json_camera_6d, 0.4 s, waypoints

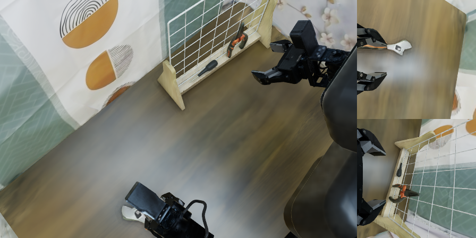R 223 -158 883, -67 -23 70, 56 -78 28, 94. L -51 232 827, -34 5 94, 58 -77 25, 59. Camera 944, 0 -32 -95
{"right": {"position": [0.223, -0.158, 0.883], "rotation": [-0.478, -0.585, -0.655, 0.563, -0.776, 0.283], "gripper": 0.094}, "left": {"position": [-0.051, 0.232, 0.827], "rotation": [-0.738, -0.634, -0.231, 0.584, -0.771, 0.254], "gripper": 0.059}}

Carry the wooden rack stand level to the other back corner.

{"right": {"position": [0.238, -0.183, 0.898], "rotation": [-0.485, -0.612, -0.625, 0.608, -0.749, 0.263], "gripper": 0.084}, "left": {"position": [-0.037, 0.168, 0.837], "rotation": [-0.681, -0.671, -0.293, 0.632, -0.741, 0.230], "gripper": 0.059}}
